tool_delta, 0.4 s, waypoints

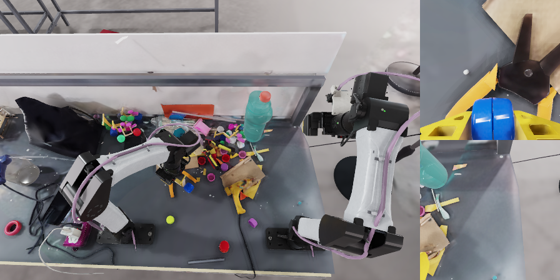R 335 590 377, 0 89 46, 100 2 -4, 94. L -161 827 322, -18 98 3, 56 7 83, 27. Camera 892, -2 87 50, 100 2 0

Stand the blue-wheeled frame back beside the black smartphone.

R500500500500500500501 L666442518496503539497
